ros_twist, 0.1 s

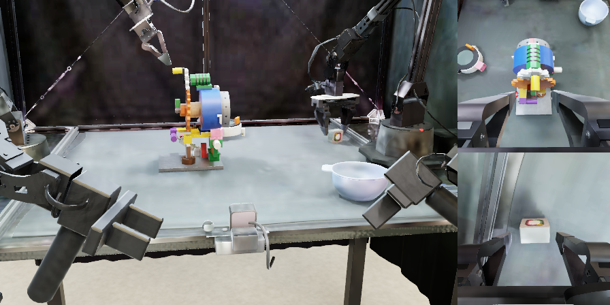R 213 -362 42, 0 0 -100, -30 95 0, 58. L 65 123 262, 0 -58 -81, -100 -1 0, 44. Camera -1022 106 369, 95 -11 -30, -12 -99 0

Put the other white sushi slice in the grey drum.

right_twist: {linear: {x: -0.005, y: -0.007, z: 0.000}, angular: {x: 0.00, y: 0.00, z: 0.00}}
right_gripper: {position: 0.059}
left_twist: {linear: {x: 0.000, y: 0.000, z: 0.000}, angular: {x: 0.00, y: 0.00, z: 0.00}}
left_gripper: {position: 0.044}
